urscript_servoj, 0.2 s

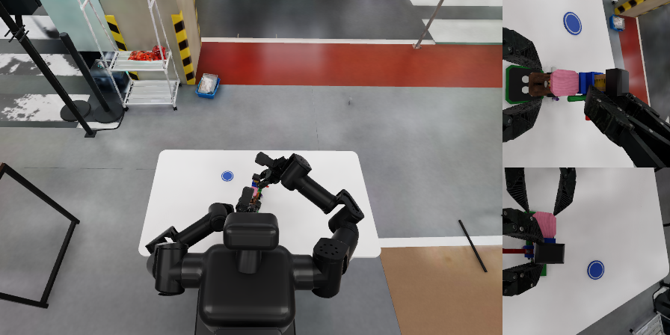R joints -55 -32 54 -105 -13 70 51, 509 -41 170, 18 48 -86, 96 -29 4, 28. L joints -23 27 -52 -121 73 44 67, 434 -7 114, 71 -20 -68, -28 -96 -2, 47. Camera -189 -4 1384, 54 0 -84, 1 -100 1
servoj([-0.9634, -0.5570, 0.9444, -1.8291, -0.2237, 1.2153, 0.8968]) # right
rq_move(178) # right
servoj([-0.3997, 0.4782, -0.8992, -2.1070, 1.2825, 0.7688, 1.1707]) # left
rq_move(128) # left

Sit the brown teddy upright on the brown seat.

servoj([-0.9514, -0.5536, 0.9509, -1.8181, -0.2200, 1.2069, 0.8898]) # right
rq_move(187) # right
servoj([-0.3988, 0.4808, -0.8944, -2.1168, 1.2940, 0.7753, 1.1829]) # left
rq_move(125) # left
